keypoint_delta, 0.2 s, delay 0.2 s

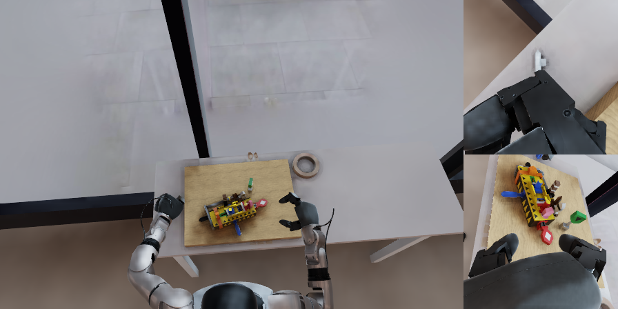R 148 1024 354, -76 59 28, -1 -44 90, 54, tips -14 43 129, -15 106 126, -47 34 57. L -269 1146 409, -24 95 20, 66 1 75, 27, tips 25 60 120, 29 95 125, 51 33 44. Camera 1173, -2 87 49, 100 2 0

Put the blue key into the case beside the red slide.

R500500500500503495500498506t500500500i500499500 L498510498482501479518501520t497509498i497491497
